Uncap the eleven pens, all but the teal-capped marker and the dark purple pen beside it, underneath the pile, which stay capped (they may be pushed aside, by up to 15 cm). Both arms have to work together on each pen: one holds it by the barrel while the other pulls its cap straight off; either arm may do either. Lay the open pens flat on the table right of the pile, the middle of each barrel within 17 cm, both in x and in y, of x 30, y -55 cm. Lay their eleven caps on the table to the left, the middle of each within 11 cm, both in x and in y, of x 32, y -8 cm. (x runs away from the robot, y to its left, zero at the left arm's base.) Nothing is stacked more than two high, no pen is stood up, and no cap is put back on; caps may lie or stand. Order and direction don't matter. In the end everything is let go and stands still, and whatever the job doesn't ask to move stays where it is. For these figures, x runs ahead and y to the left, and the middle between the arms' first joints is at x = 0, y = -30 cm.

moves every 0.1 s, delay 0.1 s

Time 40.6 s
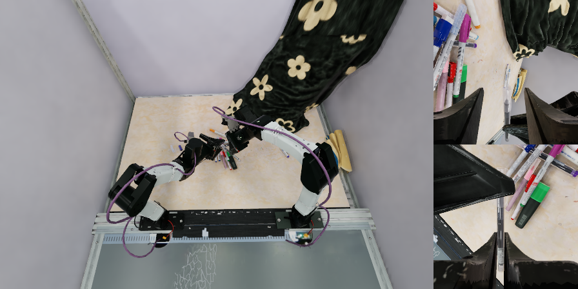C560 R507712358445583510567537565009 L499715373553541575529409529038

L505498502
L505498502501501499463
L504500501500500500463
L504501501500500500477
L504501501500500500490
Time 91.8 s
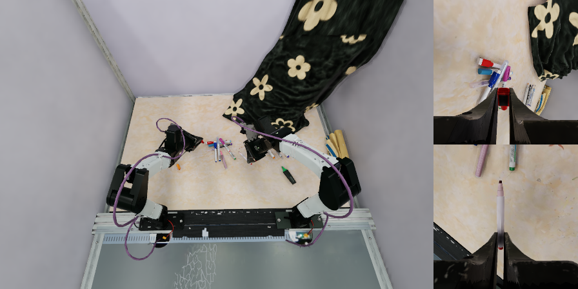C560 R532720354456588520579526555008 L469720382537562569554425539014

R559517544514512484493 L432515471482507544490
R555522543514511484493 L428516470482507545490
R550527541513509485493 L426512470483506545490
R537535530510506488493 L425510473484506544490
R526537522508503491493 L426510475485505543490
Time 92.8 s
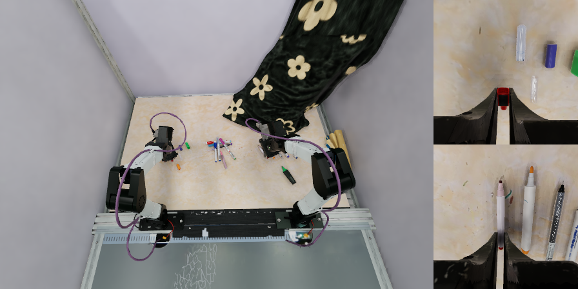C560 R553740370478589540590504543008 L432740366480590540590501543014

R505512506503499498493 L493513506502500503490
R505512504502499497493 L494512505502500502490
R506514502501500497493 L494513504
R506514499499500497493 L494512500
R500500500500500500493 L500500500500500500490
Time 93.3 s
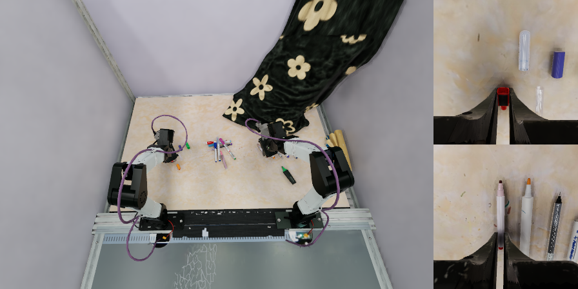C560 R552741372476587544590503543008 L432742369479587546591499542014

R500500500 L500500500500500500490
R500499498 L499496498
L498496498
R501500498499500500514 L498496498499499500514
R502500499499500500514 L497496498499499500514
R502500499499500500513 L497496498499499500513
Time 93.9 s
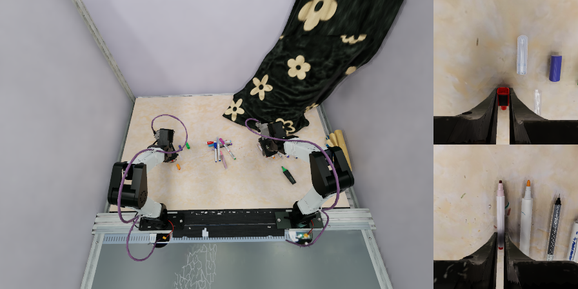C560 R552741373476586544590503543014 L432742370479586546591499542020

R502500498 L497496498
R502500498 L498496498
R502500498 L498496498
R502500498 L498496498
R502500498 L497496498
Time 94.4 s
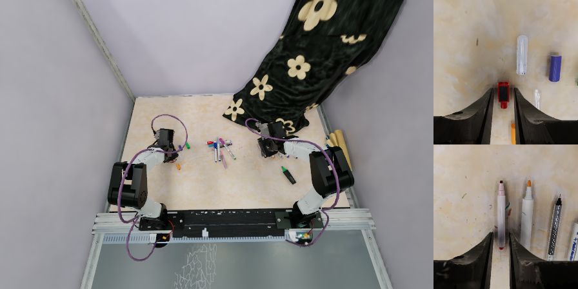C560 R552741373476586544590503543021 L432742370479586546591499542026

R502500498 L497496498
R501477498 L497496498
R501454499 L498496498
R484439502501499500500 L498496498
R466428510505498501500 L499496498
R440450511506496501519 L499496499
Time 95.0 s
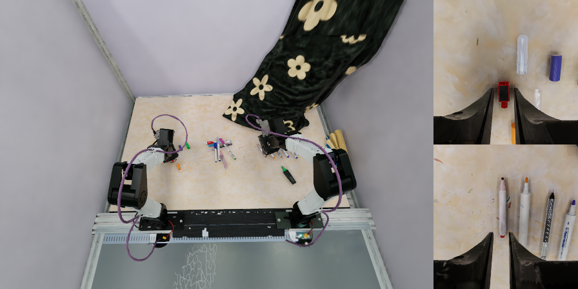C560 R549729374475586544590503544021 L432742370479586546591499542026

R422477507504494501519 L499496499
R414499507502495500514 L499496499
R414509511502497500500 L499496499
R425515516503500499500 L499496499
R435517518504501499500 L498496499
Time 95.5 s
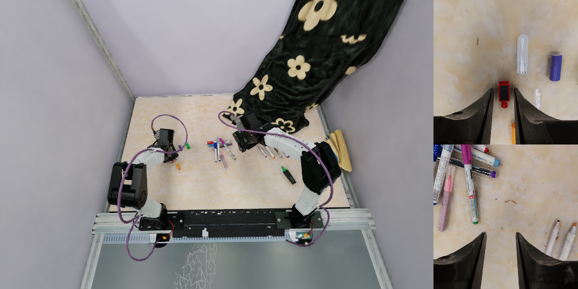C560 R520727374470586540583504555040 L432742370479586546591499542026

R459520516503502498500 L498496499
R477523512501503497500 L499496500
R490517509501503498500 L500496501
R493509509502503499500 L500496501
R492504509503502500500 L499496501
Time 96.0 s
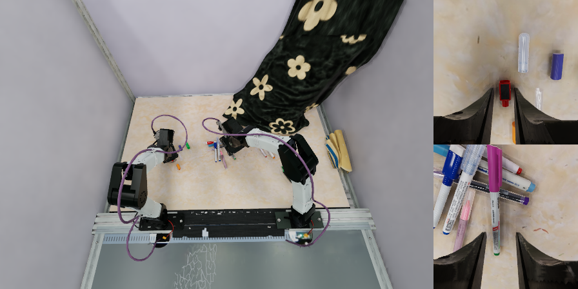C560 R509739374474590536583502556040 L432742369479587545591499542026

R491504509503502500500 L499496501
R492506508502501499500 L499496501
R493508508 L500496501
R494509506501501498500 L500496501
R495513504 L500496502
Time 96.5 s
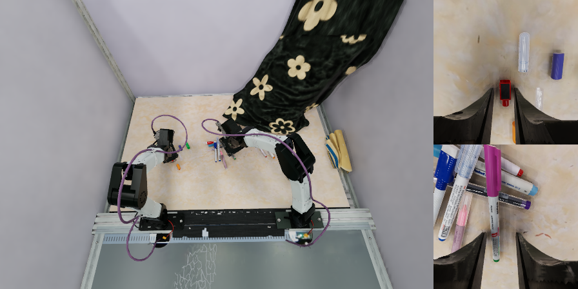C560 R509742375475590535583501555040 L432742369479587545591500542026

R496513504 L500496502
R497513502 L500496503
R497513501 L500496503
R497513501 L500496503
R497513501 L500496503
R497513501 L500496503
R497513501 L500496503
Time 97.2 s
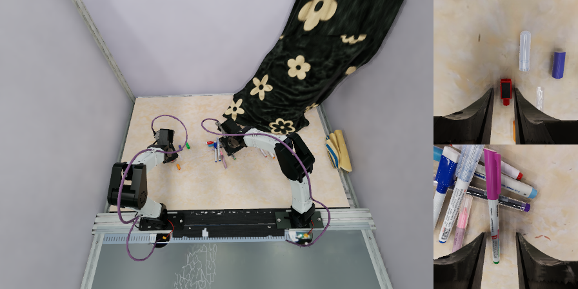C560 R508742375475590535583501555040 L432742368479587544591500542026

R497513501 L500496504
R497513501 L500496504
R497513501 L500496505
R497513501 L500496505
R497513501 L500496505
R497513501 L500496505
R497513501 L501496505
R497513501 L501496505
R497513501 L501497505
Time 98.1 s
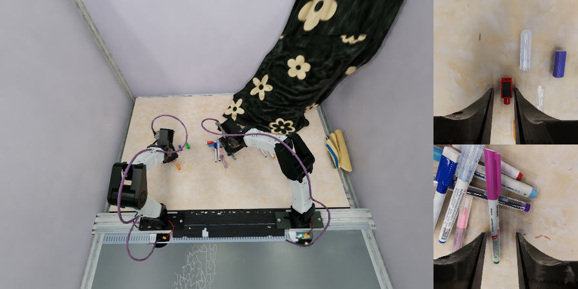C560 R508742375475590535583501555040 L432742368479587544591500542026

R497513501 L500497504
R497513501 L500497504
R497513501 L500498503
R497513501 L500498503
R497513501 L500498503
R497513501 L500498503
R497513501 L500498503
R497513501 L500498503
R497513501 L500498503
R497513501 L500498503
R497513501 L500499503
R499507500500500499460 L499475500500500500500
R501501498499500500460 L497451498499499500500
R501501497499500500475 L509435501501499493500
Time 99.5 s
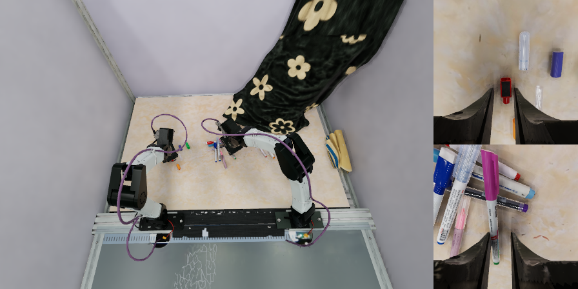C560 R509741376476590537583500555009 L432736370479587545590500543026

R500502496498500500492 L521434501502498487500
R499480496499500500492 L541463498501499476540
R499460496499500500492 L556489497500499467540
R499439490496497502492 L567503500502500460540
R496420487495496506492 L575502506505500457517
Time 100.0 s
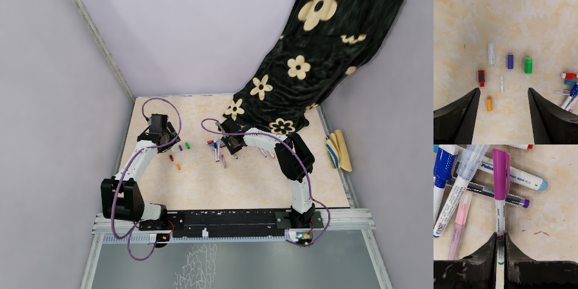C560 R509739374478592532583501556009 L442715375498583556586473544069

R495423471489491512492 L578500511509499455512
R497435454483486516492 L579497514511499454500
R501456446479484516492 L579492517513499453500
R501469446478483515492 L578487520514498452500
R499477458483486513492 L578486515514498455500
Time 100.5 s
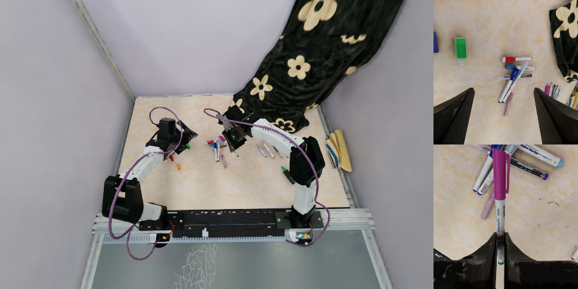C560 R508718363461591512575524562009 L467713381533566567560430539081

R498480467487488511492 L578490508512499458500
R498482478493492508492 L567495494509500469500
R498484485497494506492 L555496485506499478500
R499485491500496505492 L540497480504498486500
R499486494501497504492 L531502478503497492500
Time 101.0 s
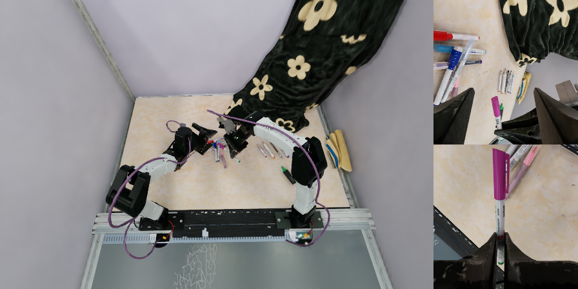C560 R508716356455589498568536563009 L490711380553545572534411530081

R499487495501497504492 L522508479501497496481
R500487495501497503492 L516510481500497498481
R500488495501497503492 L508508488500497498486
R500488496502498503492 L502507493500497499500
R500488497502498503492 L498508495
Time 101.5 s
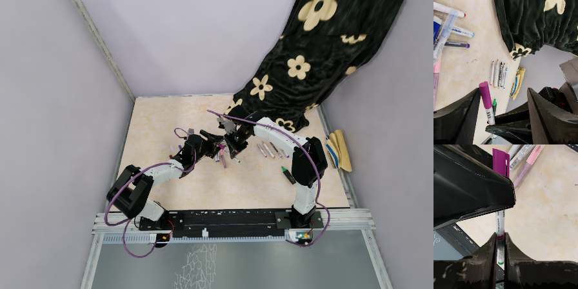C560 R508716355454589497568537564009 L499711374553541574530409529063

R500488497502498503492 L498508495
R500488497502498503492 L499508493
R500488497502498503492 L500508493
R500488497502498503492 L500508493
R500489497502498503492 L500508493
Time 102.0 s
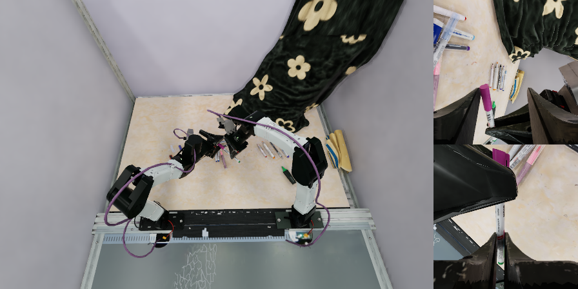C560 R508715355454589497567537564009 L499711375552541575529409529063

R500492497 L500508492
R500498498 L500508492
R500502498 L500508492
R501503498 L501509492
R501503498 L501509492
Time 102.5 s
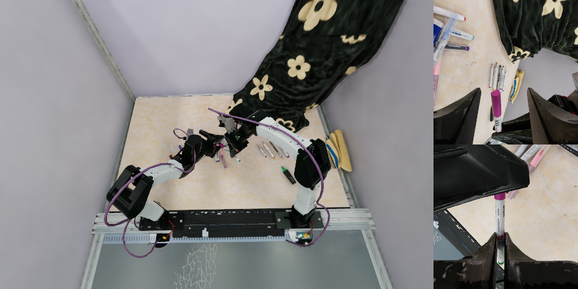C560 R508712355451587499565537566009 L499711375552541575529409529063

R501503498 L501508494
R500503498 L501505496
R500503498 L500505496
R500503499 L500505496
R500503499 L500506496
R500503499 L500506496
R500503499 L500506496
R500503499 L500506496
R500502499 L500506496
R500502499 L500505496
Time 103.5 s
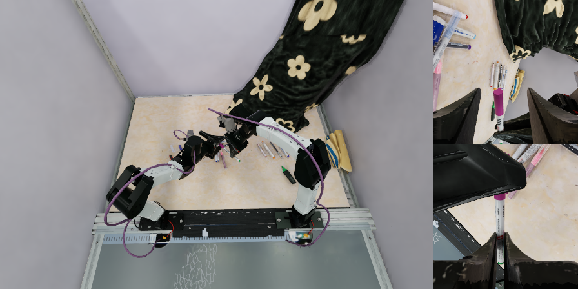C560 R508712354452587498565537566009 L499712374552541575529409529063

L501503497
L502501498
L502501499
hold
hold
L501502499
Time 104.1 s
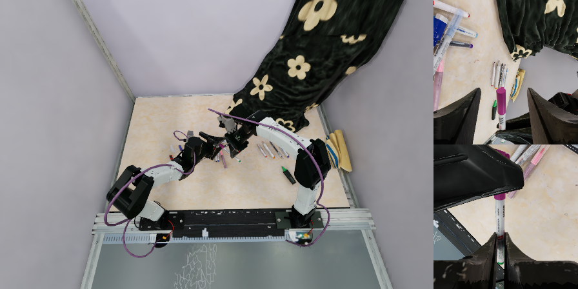C560 R508712354452588498565538566009 L499712373552541575529409529063

L501502499
R500500500 L501501498499501500474
R501499499 L502499498499501500474
L502499498499500500482
L502499498
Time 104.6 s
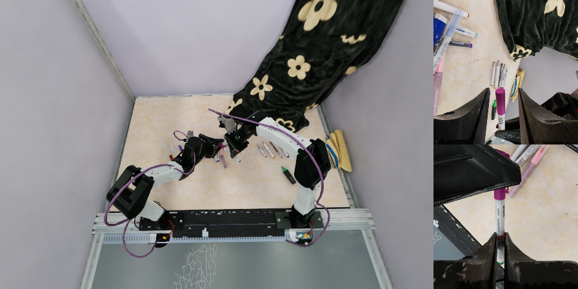C560 R508712354452588498565538566009 L499712373552540575529409529037

L501499498500500500463
L500499499500500500463
L499499500500500500477
L501495501501500499489
L501495501501500499489
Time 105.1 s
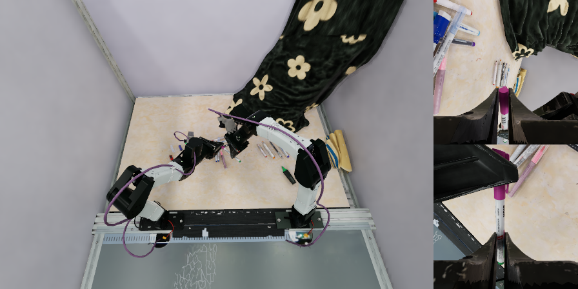C560 R508712354452588497565538566009 L499713372552542574529409530012

L501495501501500499489
L501495501
L501495501
R503499498 L496495506
R505499495 L491495511
R511499489 L483495518
R517499483 L477495525
R523499478 L470495533
R530499472497500497492 L463496541501496500490
R538502466494501494492 L449500543500492507490
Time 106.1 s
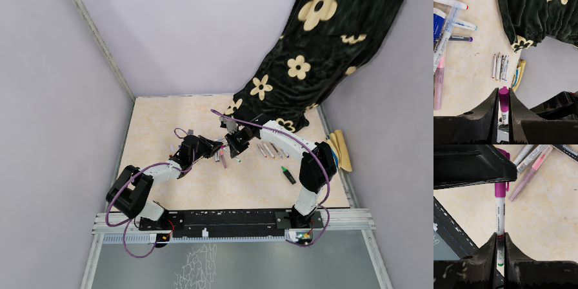C560 R509712353447585502563537568009 L497712373559540570529409528012

R538504467494501494492 L445504534498494512490
R535510492501505493492 L452508501493503523490
R537515513505509490492 L452515476488508532490
R542521535509514487492 L445517462485509538490
R545526547512516483492 L438521457483509542490
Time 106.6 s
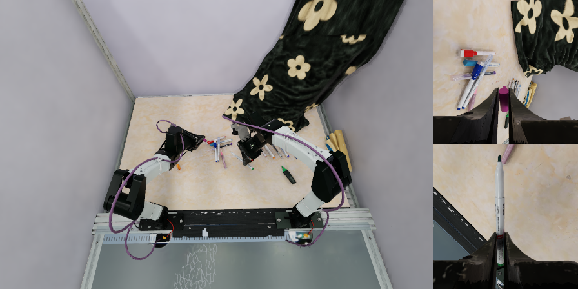C560 R525714347456590502571534562009 L473713380541555573545418536012

R547529554514517482492 L433530454480508545490
R547532557515518480492 L430536451477507547490
R544539553513516481492 L427535449477506547490
R540542549512515482492 L425530449478506547490
R529544538510511486492 L425527451479506546490
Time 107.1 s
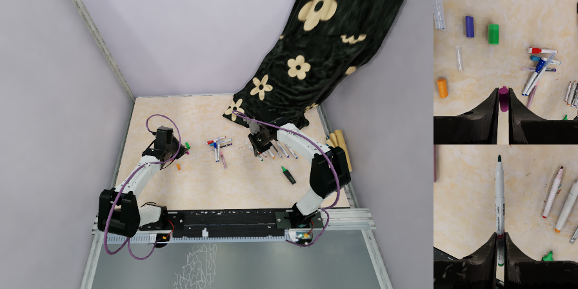C560 R540725364476595521586511549009 L451722365511581558578457545012

R520544529509508490492 L426527453480506545490
R512537521507505493492 L441537462483505536490
R507531517506504495492 L455549468485503527490
R505523516506503497492 L471549475487502517490
R504520513505503497492 L482538487492501511490
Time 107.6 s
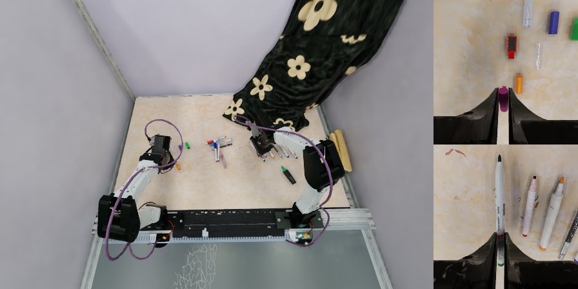C560 R544737369482595526589504546009 L433735352482588544589496545012

R505519510504503497492 L489526497496501506490
R505519510503503497492 L492521499498501505490
R505519508502503497492 L493521497497501504490
R505518508502502497492 L492522495496500504490
R505515507502502497492 L493517494496500503490
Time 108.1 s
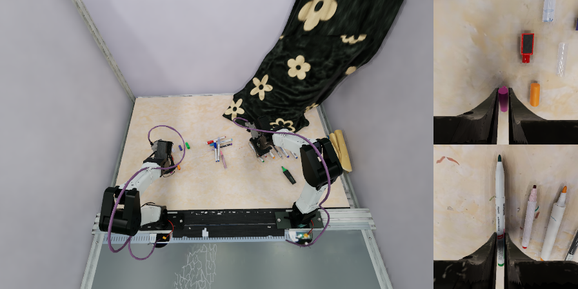C560 R544742370482595527589504545009 L432741353480587545590498544012

R506512506502502497492 L493513494495500503490
R506511506502502497492 L493511493495500503490
R506511506502503497492 L493511493495500503490
R506511505501502497492 L493511492495500503490
R506511505501502497492 L493511492495500503490
R506511505501502497492 L493511492495500503490
R506511505501503497492 L493511492495500503490
R506511505501503497492 L493511492495500503490
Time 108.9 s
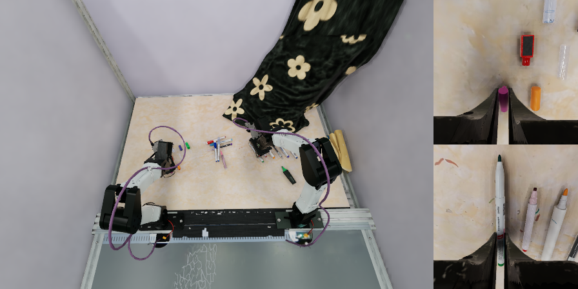C560 R543742370482594528589503545009 L432742354480587546590498543012

R506511505501502497492 L493511492495499503490
R506511505501502497492 L493511491494499503490
R506511505501502497492 L493511491494499503490
R506511505501502497492 L493511491494499503490
R506511505501502497492 L493511491494499503490
R506511504501502497492 L493511491494499503490
R504505501500501498514 L493511491495499503514
R501500498499500500514 L493511491495499503514
R502500498499500500513 L493510491494499503513
R503500499 L493511488493500503500
R504477499 L494511488493500502500
R504455499 L494511488493500502500
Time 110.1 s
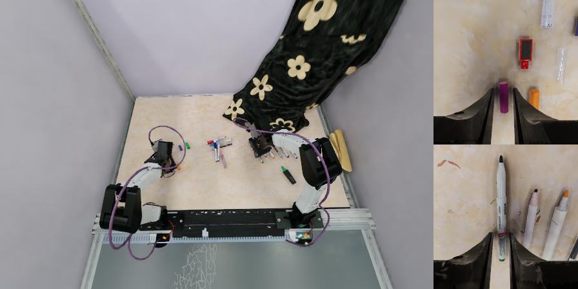C560 R543742370481594528589504546022 L432742355479586547590498544025

R487440497502503499500 L494511488493500502500
R468429498507505501500 L494511487493500502500
R443450490510510502513 L494511487493500502500
R424475480509513502513 L495511487493500502500
R418497478509517502509 L495511487492500502500
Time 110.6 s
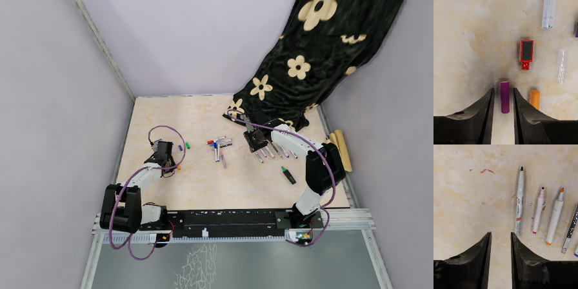C560 R532725368480593532589504546030 L432742355479586547590498544025

R418504485511521503500 L495511487492500502500
R427513498512522504500 L495511487493500502500
R435519504513522505500 L495511487493500502500
R457518510512519505500 L495511487492500502500
R473515514511515505500 L495511487492500502500
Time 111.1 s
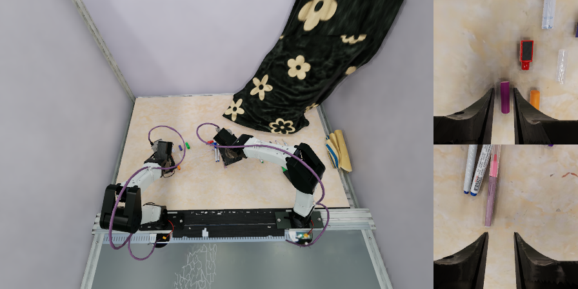C560 R505733356484591539593501536035 L432742355479586547590498544025

R485504516509511505500 L495511487493500502500
R491498515508509504500 L495511487493500502500
R495499510506506502500 L495511487493500502500
R497500507505505501500 L495511487492500502500
R498500506504504500500 L495511487492500502500
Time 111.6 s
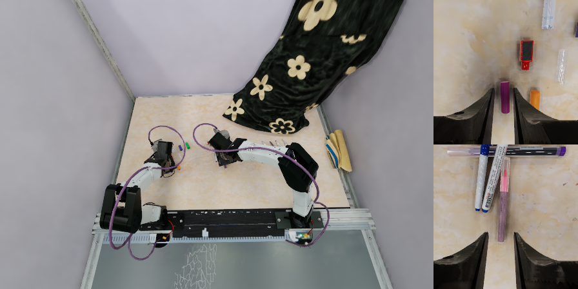C560 R500735359484588545596503529035 L432742355479586547590498544025

R499501505504504499500 L495511487493500502500
R500501505503504499500 L495511487493500502500
R500501504503504499500 L495511487493500502500
R500501504503504499500 L495511487493500502500
R499501504503504499500 L495511487493500502500
R499501504503504499500 L495511487493500502500
R499501504503504499500 L495511487493500502500
R500501504503504499500 L495511487493500502500
R500501504503504499500 L495511487493500502500
R499501503503503499500 L495511487493500502500
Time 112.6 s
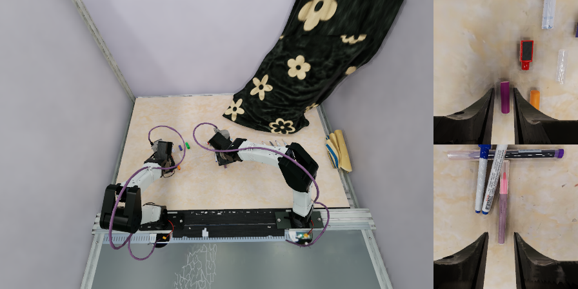C560 R500735360484587546596503527035 L432742355479586547590498544025

R499501503503502499500 L495511487493500502500
R498501502502502500500 L495511487493500502500
R498501502 L495511487493500502500
R498501502 L495511487493500502500
R498501502 L495511487493500502500
R498501502 L495511487493500502500
R498501502 L495511487493500502500
R498501502 L495511487493500502500
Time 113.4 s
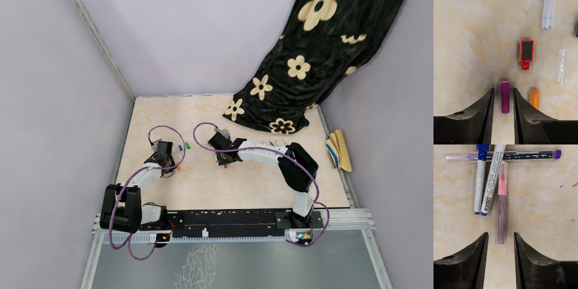C560 R500734360485587547596503526035 L432742355479586547590498544025

R499501501 L495511487493500502500
L495511487493500502500
L495511487493500502500
L495511487493500502500
R501503499500500499500 L495511487493500502500
R502506498499500498500 L495511487493500502500
R503508497498500498500 L495511487493500502500
R503510497497500498500 L495511487493500502500
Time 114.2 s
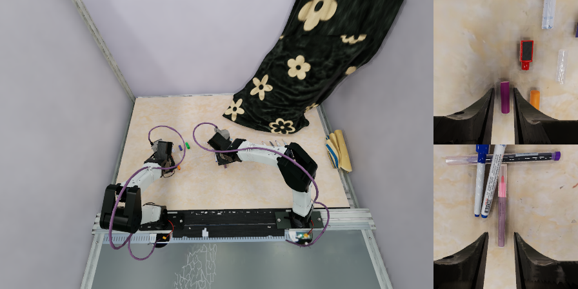C560 R499735361486587548597502525035 L432742355479586547590498544025

R503510497497499497500 L495511487493500502500
R503510497497499498500 L495511487493500502500
R503510497497499497500 L495511487493500502500
R503509497497499498500 L495511487493500502500
R503509497497500498500 L495511487493500502500
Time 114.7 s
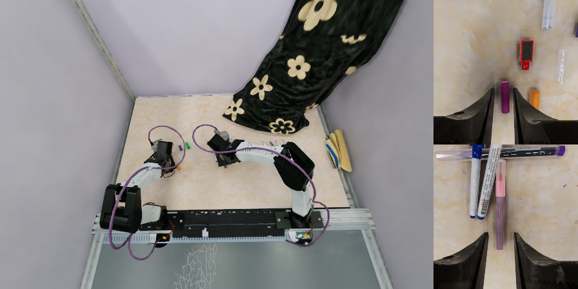C560 R500739360488588546597500525035 L432742355479586547590498544025

R503509497497500498500 L495511487493500502500
R504510496497499497500 L495511487493500502500
R503509496497499498500 L495511487493500502500
R504509496497499498500 L495511487493500502500
R504510496497499498500 L495511487493500502500
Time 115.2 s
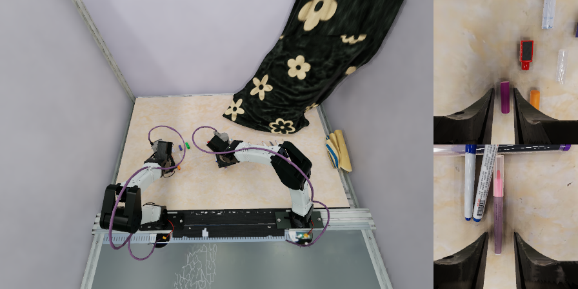C560 R501742360490589545597498525035 L432742355479586547590498544025

R500500500500500500500 L495511487493500502500
L495511487493500502500
L495511487493500502500
L495511487493500502500
R501501500500500500465 L496481493496500501500
R501501500500500500465 L498452499499499500500
R501501500500500500479 L509433505501499494500
R501502499500500499491 L521420515505499487500
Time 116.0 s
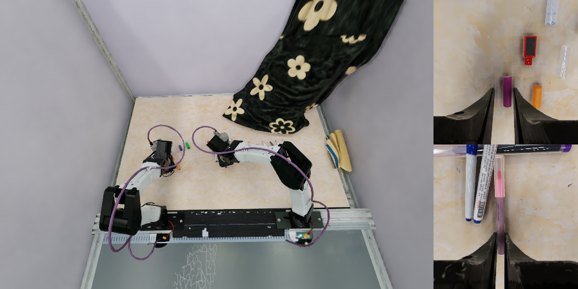C560 R500741360489589545597499525010 L431733355479586547590498544025

R501481499499500499491 L540443518506499476540
R501459499499500499491 L554470516504499468540
R503439499498496502491 L567486519505500461540
R503422499498492506491 L575486527508500457519
R509429495495483513491 L578480537512499455514
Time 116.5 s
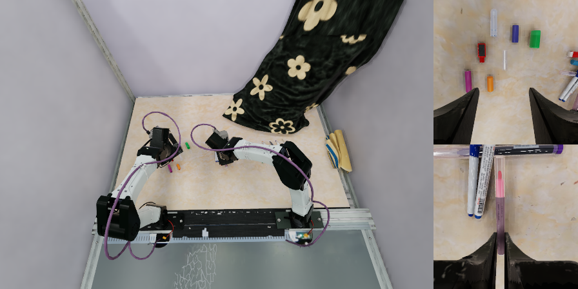C560 R500735360491590544597498526010 L444720363500584555584470545073

R513440492491474518491 L579476540515499453500
R518457492488469520491 L579477540515499453500
R519471488487465520491 L579477539515499453500
R512480482487464518491 L580474534515499455500
R506480479489465518491 L580470528516499457500
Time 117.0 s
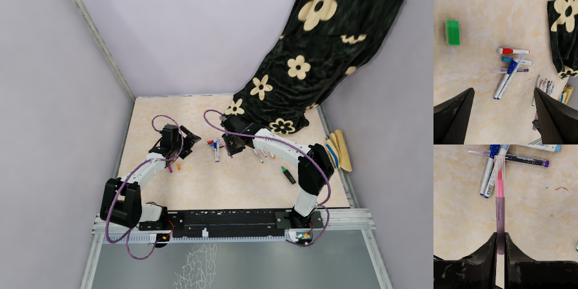C560 R507718361463589528585521548010 L472718378537564568554426540081

R501479480492471516491 L570471510514500466500
R500479483494477514491 L559472497511500474500
R499480486497484511491 L544476487509499483500
R498481489498489509491 L534481485507498489500
R498481492500492508491 L525488486504497493480
